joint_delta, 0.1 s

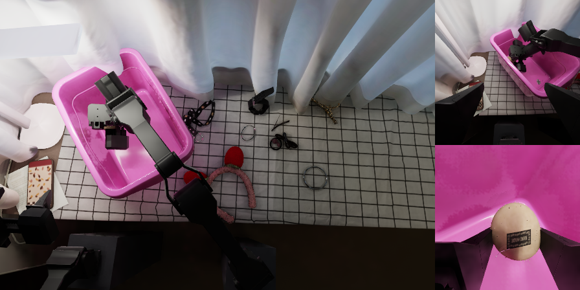R joints 42 146 127 -41 -22 -51, 411 220 45, 11 59 -80, 98 8 19, 51. L joints 2 45 85 -84 1 1, 153 231 339, 73 1 -68, 1 -100 0, 86. Camera 121 -125 859, 28 1 -96, 6 -100 0

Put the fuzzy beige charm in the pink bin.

R502508499514501498535
